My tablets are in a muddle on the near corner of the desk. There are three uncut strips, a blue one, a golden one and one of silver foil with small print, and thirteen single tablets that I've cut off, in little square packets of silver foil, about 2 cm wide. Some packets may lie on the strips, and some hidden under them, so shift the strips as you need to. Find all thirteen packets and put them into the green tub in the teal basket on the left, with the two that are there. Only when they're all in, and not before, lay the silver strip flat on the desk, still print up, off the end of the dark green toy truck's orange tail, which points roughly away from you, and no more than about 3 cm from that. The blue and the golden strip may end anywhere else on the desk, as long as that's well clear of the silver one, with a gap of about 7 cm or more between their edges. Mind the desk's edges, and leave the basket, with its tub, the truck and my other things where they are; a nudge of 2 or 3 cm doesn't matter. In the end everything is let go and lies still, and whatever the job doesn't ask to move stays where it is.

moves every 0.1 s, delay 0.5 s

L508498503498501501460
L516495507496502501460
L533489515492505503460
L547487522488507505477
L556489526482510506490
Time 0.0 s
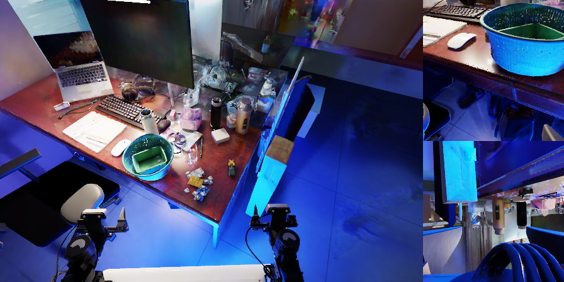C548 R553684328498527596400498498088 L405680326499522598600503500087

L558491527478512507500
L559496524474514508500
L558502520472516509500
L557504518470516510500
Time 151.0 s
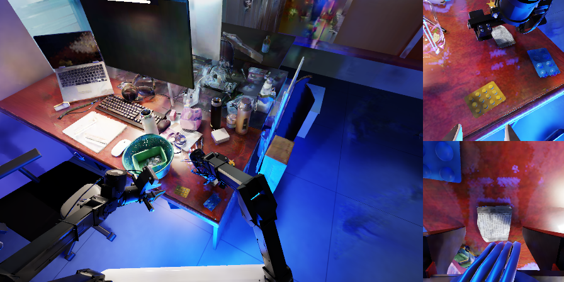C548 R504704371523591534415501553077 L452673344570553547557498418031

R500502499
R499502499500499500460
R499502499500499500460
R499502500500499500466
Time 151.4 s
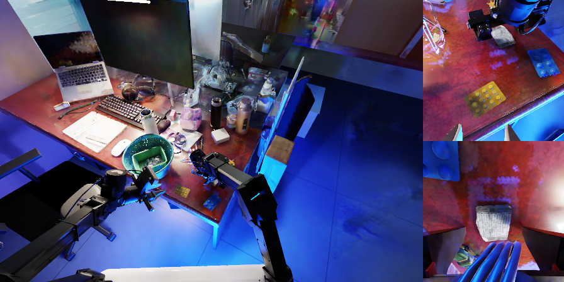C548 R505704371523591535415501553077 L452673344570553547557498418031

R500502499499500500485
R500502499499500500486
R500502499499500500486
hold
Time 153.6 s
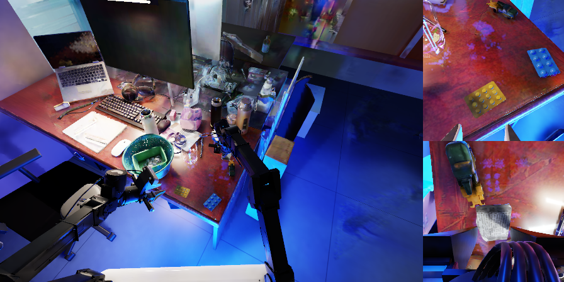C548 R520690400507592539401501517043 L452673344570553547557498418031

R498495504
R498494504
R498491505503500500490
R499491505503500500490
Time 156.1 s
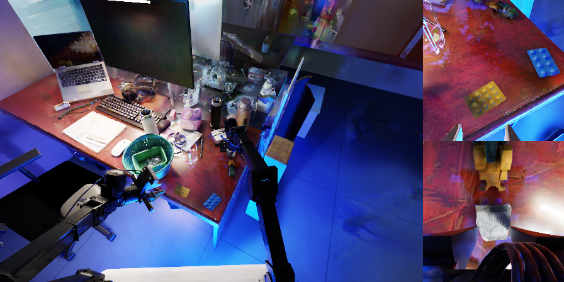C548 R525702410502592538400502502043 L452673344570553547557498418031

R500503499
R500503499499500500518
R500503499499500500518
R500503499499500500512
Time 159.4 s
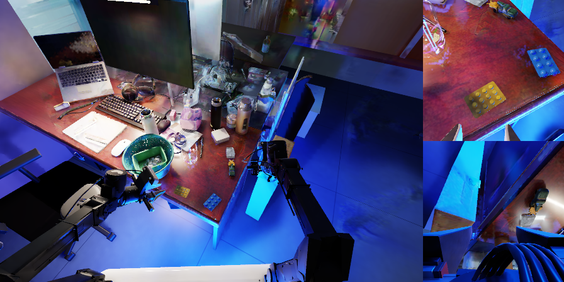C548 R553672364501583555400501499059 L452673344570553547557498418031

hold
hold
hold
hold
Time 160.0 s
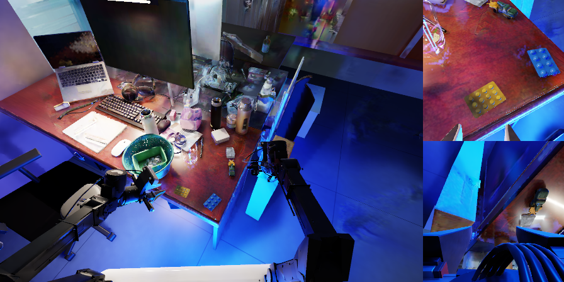C548 R553672364501583556400501499059 L452673344570553547557498418031

done
